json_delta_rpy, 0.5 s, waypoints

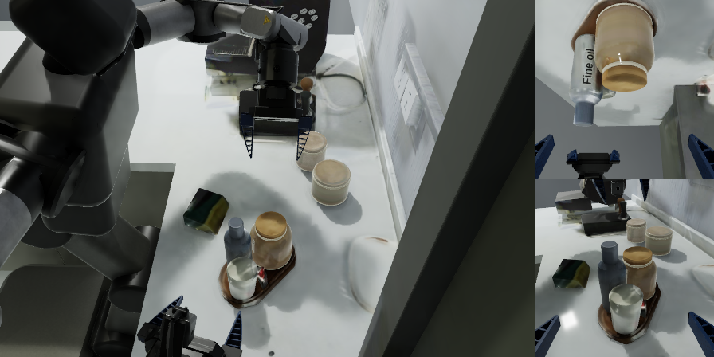R 266 -324 211, 25 93 -26, 97 -26 0, 100. L 375 53 223, -5 -70 -71, 100 -7 0, 100. Camera 373 -691 912, -1 70 -72, 100 2 0

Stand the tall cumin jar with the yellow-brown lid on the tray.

{"right": {"position": {"x": -0.2, "y": 0.1, "z": -0.1}, "rotation": {"roll": -0.2, "pitch": 0.4, "yaw": 0.0}, "grip": 1.00}, "left": {"position": {"x": 3.4, "y": 41.6, "z": 31.1}, "rotation": {"roll": -0.1, "pitch": 0.2, "yaw": 0.6}, "grip": 1.00}}
